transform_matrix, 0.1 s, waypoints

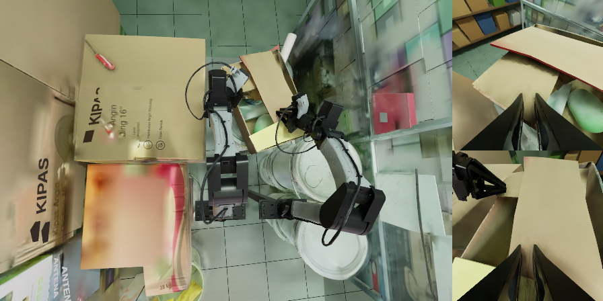R 394 -99 1093, 55 59 -59, 59 -78 -23, 19. L 495 74 1092, 62 -49 -61, -61 -79 2, 20. Camera 148 187 1840, 12 -9 -99, 0 -100 9
right matrix: 0.599 0.586 0.547 0.394 0.221 -0.777 0.590 -0.099 0.770 -0.232 -0.594 1.093; gripper: 0.019
left matrix: 0.490 -0.610 0.622 0.495 -0.359 -0.792 -0.494 0.074 0.795 0.019 -0.607 1.092; gripper: 0.020

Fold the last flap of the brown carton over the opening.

right matrix: 0.596 0.582 0.554 0.375 0.211 -0.779 0.591 -0.120 0.775 -0.235 -0.587 1.145; gripper: 0.079
left matrix: 0.511 -0.589 0.626 0.474 -0.355 -0.808 -0.470 0.096 0.783 0.018 -0.622 1.139; gripper: 0.079
